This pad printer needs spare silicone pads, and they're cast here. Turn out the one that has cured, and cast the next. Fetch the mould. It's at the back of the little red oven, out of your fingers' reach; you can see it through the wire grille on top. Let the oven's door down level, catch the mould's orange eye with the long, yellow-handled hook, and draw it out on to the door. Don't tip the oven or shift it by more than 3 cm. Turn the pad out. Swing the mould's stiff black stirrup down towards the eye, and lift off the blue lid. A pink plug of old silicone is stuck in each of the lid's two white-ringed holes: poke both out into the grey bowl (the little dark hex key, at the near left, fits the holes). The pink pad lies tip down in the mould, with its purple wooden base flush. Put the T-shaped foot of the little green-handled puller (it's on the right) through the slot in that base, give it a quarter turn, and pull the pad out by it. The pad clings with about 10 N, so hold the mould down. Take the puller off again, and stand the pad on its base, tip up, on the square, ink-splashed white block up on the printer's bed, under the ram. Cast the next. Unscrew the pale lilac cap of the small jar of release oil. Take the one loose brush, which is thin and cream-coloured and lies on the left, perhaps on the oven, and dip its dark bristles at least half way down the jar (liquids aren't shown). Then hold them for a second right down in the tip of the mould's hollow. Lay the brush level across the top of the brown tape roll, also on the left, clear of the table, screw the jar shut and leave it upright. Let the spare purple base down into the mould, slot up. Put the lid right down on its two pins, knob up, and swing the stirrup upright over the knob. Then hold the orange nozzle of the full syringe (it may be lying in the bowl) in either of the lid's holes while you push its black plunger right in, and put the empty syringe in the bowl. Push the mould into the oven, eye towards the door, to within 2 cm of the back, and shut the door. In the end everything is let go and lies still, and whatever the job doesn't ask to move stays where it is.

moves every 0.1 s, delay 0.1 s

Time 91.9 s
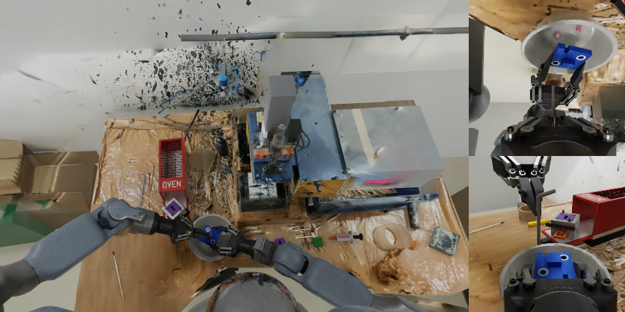C562 R484781319415540535538500592060e623743247 L485758312586550492505507600004e373678256

L485508493490501514497
L484509493490501514497
L483509492489501514497
L481508492490500515497
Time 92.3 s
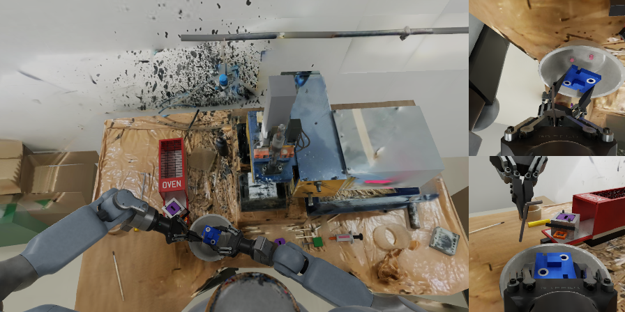C562 R484781319415540535538500592060e623743247 L478761309574565481503524597004e374675258

L478508492490500515497
L477507490490500515497
L476508491491499516497
L476507491492498516497
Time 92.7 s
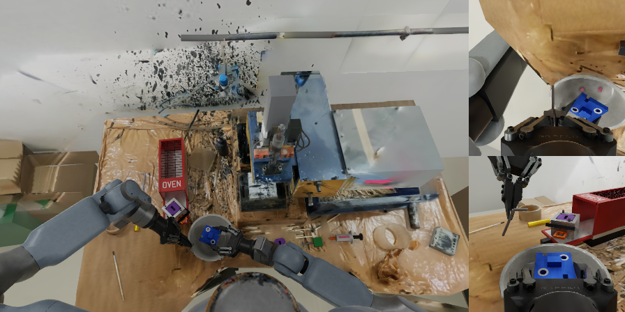C562 R484781319415540535538500592060e623743247 L469765306557577472495537593004e375671262

L476507490493498516497
L477507490493498516497e507480513
L478507491494498517497e510476517
L478508493495497518497
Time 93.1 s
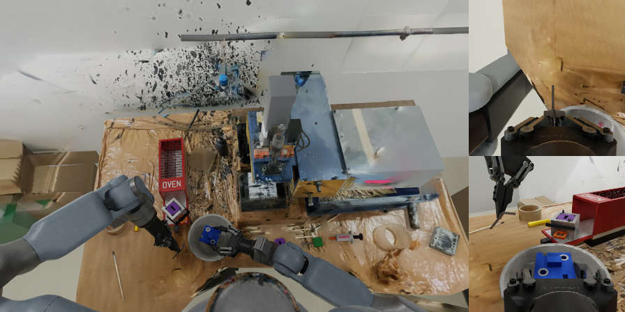C562 R484781319415540535538500592060e623743247 L459768302538586466481543588004e378664266

L479508493495497517497
L480510493496497517497
L481510494496497517497e540440538
L476510494497497519497
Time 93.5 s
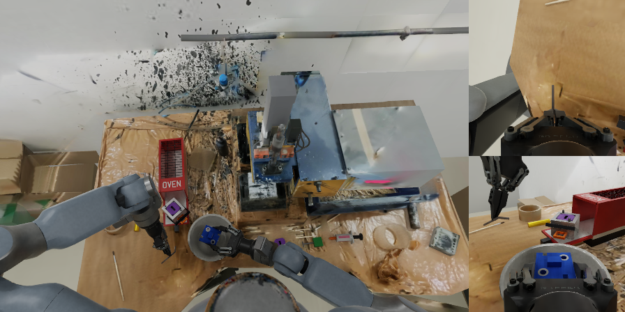C562 R484781319415540535538500592060e623743247 L452773300518591462466542584004e388651276

L474511494498497519497
L475513491499497519498e552463535
L475514492500497519497e556469535
L473516490501498519497
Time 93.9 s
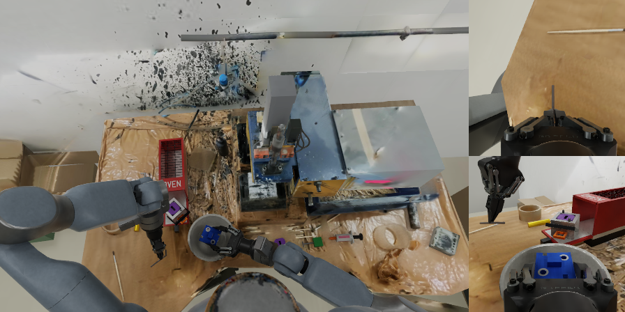C562 R484781319415540535538500592060e623743247 L442778298495592462451531581004e407635290

L472518489502498518497
L473520484504499516498e534498523
L474519485506501513497e530499519
L479516485505501510497
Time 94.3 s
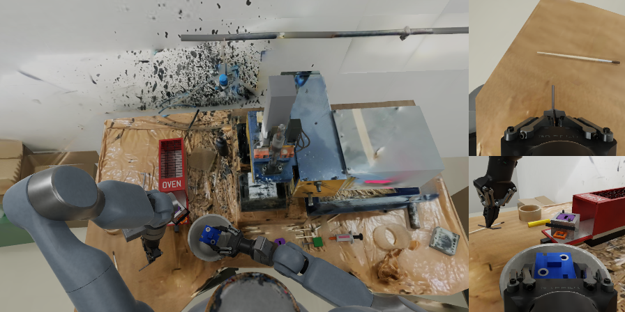C562 R484781319415540535538500592060e623743247 L431786295475592470444511582004e422632299

L483513487504501507497
L487511490503501504497e525500513
L489509491503501503497e530498513
L488506494503501504497
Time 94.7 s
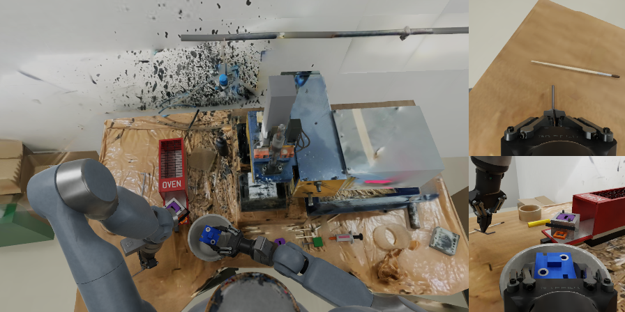C562 R484781319415540535538500592060e623743247 L426791292468592477444501583004e429633303

L492505492502500503497
L494505495502501502497
L495504496501501502497
L495503496e506504505
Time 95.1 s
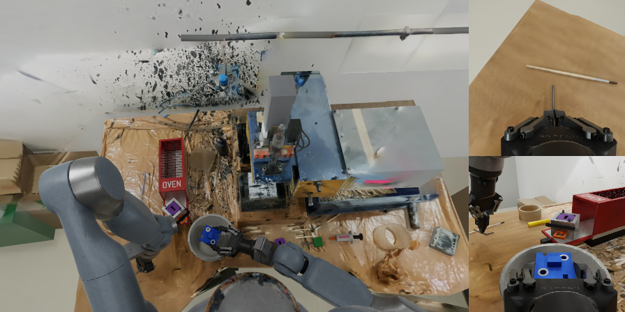C562 R484781319415540535538500592060e623743247 L423793291465591480445497583004e432634305

L495504497501500502497
L495504496
L496503496501500501497
L497502498
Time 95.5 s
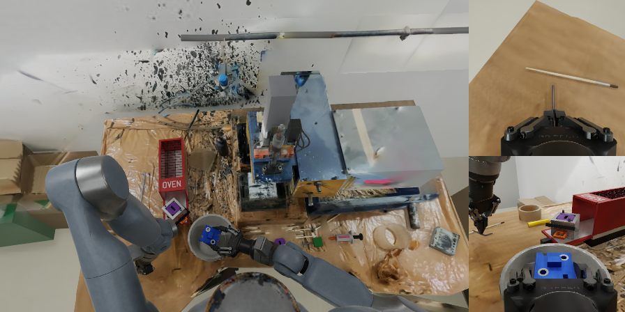C562 R484781319415540535538500592060e623743247 L422794290463591482445494583004e433635306

L499501497
L499501498
hold
hold
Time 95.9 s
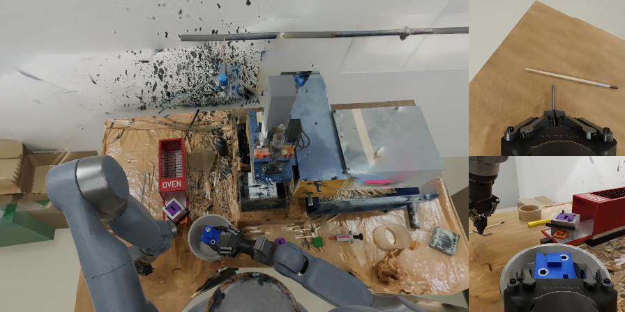C562 R484781319415540535538500592060e623743247 L421794289463591482445494583004e433636306

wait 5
L500502500
L500504500
L500505501
L500504502
L500504502
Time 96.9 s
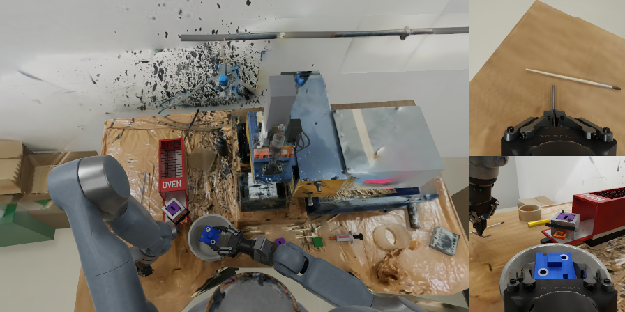C562 R484781319415540535538500592060e623743247 L421796289463591482445494583004e433637307

L501505501
L501505501
L501504502
L501503502
